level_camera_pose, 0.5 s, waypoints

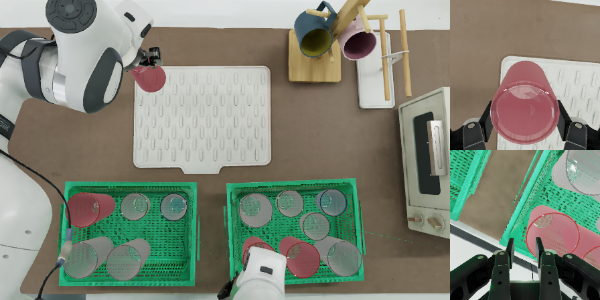R 57 702 -206, -1 100 -1, 87 2 49, 31. L -205 725 293, 1 99 16, 100 -2 9, 68. Camera 879, 2 99 11, 100 -2 0
R514675199499600499587502549031 L449681323501599516600498509068

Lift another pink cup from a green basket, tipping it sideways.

R515677198506600504586493550031 L450686323499599516600500509028
